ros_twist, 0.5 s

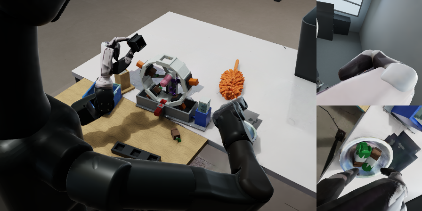R 560 -250 86, 30 -13 -95, 79 60 17, 40, tips -14 85 169, -12 137 176, -20 99 121, -39 101 117, -57 106 111. L 439 71 347, 67 -61 42, -18 41 89, 18, tips 8 103 163, 7 145 175, 24 114 117, 31 107 108, 55 106 110. Camera -214 -485 834, 62 44 -65, 57 -82 -2

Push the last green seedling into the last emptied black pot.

right_twist: {linear: {x: -0.044, y: 0.082, z: 0.002}, angular: {x: -0.30, y: -0.61, z: 1.25}}
right_gripper: {position: 0.045}
right_thumb: {thumb_x: 0.000, thumb_y: 0.000, thumb_z: 0.000}
right_index: {index_x: 0.000, index_y: 0.000, index_z: 0.000}
right_middle: {middle_x: 0.000, middle_y: 0.000, middle_z: 0.000}
right_ring: {ring_x: 0.000, ring_y: 0.000, ring_z: 0.000}
right_little: {little_x: 0.000, little_y: 0.000, little_z: 0.000}
left_twist: {linear: {x: 0.000, y: 0.000, z: 0.000}, angular: {x: 0.00, y: 0.00, z: 0.00}}
left_gripper: {position: 0.000}
left_thumb: {thumb_x: 0.000, thumb_y: 0.000, thumb_z: 0.000}
left_index: {index_x: 0.000, index_y: 0.000, index_z: 0.000}
left_middle: {middle_x: 0.000, middle_y: 0.000, middle_z: 0.000}
left_ring: {ring_x: 0.000, ring_y: 0.000, ring_z: 0.000}
left_little: {little_x: 0.000, little_y: 0.000, little_z: 0.000}
